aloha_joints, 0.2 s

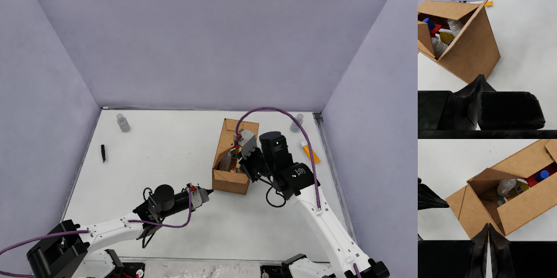R joints 25 73 76 -44 -18 -16, 295 -127 257, 53 56 -64, 74 -67 2, 0. L joints -50 79 31 39 15 20, 248 -26 165, 43 -89 -14, -87 -38 -31, 0. Camera -86 -35 980, 56 2 -83, 2 -100 -1
[-0.866, 1.371, 0.546, 0.687, 0.266, 0.356, 0.00, 0.436, 1.283, 1.322, -0.771, -0.308, -0.278, 0.00]

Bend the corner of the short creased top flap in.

[-0.883, 1.411, 0.603, 0.727, 0.246, 0.365, 0.00, 0.445, 1.272, 1.280, -0.795, -0.330, -0.307, 0.00]
